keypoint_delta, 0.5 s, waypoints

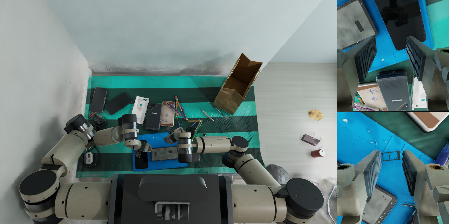R 17 1174 227, -17 97 17, 79 3 61, 25. L -121 1128 162, 4 99 10, -96 1 28, 36. Camera 1226, 1 95 30, 100 -1 0

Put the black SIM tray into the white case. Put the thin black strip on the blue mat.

R540457499508501491511506466 L500500500500500500500500500
